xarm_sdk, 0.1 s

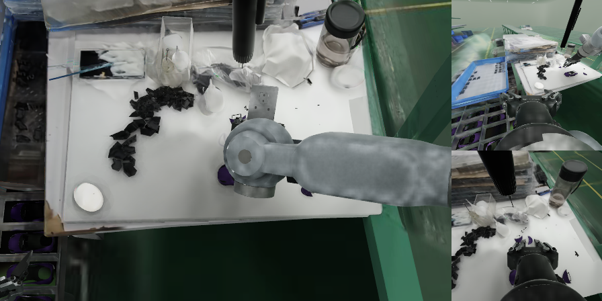R 546 -59 11, 49 -7 -87, -16 -99 0, 30. L 305 346 139, 78 -21 -59, -26 -97 0, 102. Camera 155 3 991, 33 0 -94, 0 -100 0
right.set_servo_cartesian([545.8, -59.3, 11.4, -179.7, -29.4, -9.2])
right.set_gripper_position(248)
left.set_servo_cartesian([304.8, 345.8, 139.5, -179.8, -53.9, -15.3])
left.set_gripper_position(850)

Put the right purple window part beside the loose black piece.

right.set_servo_cartesian([544.6, -59.3, 8.6, -179.8, -29.3, -9.1])
right.set_gripper_position(146)
